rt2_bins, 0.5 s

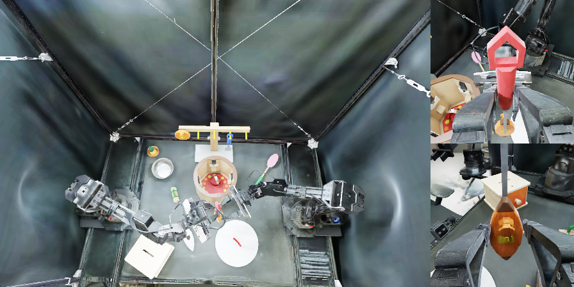R -34 -50 230, -48 86 -19, 87 49 0, 38. L -46 -30 389, 46 -81 -37, -87 -50 0, 16. Camera -204 -17 1252, 44 0 -90, 3 -100 1

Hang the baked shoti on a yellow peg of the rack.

0 128 128 129 129 128 128 255 128 128 128 128 129 128 255
